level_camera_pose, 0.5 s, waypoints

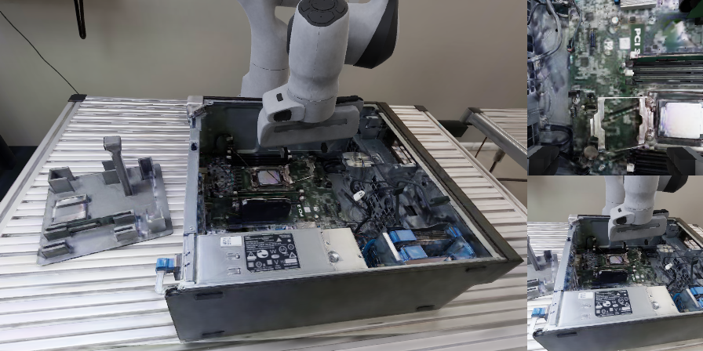R 132 371 474, 14 98 11, -98 15 -13, 77. Camera 477, 8 69 72, 99 -11 0
R533593368514598511402515487077

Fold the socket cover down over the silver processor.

R533593368514598511402515486078
